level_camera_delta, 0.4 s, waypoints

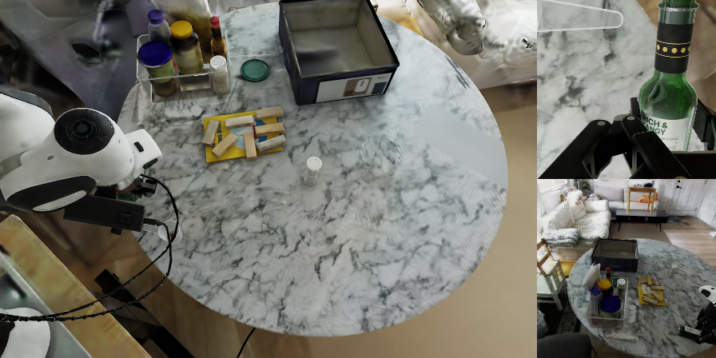R -310 712 332, -20 96 17, -97 -22 11, 47. Camera 774, 1 89 46, 100 -1 0

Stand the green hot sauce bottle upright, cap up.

R497504487497498501460
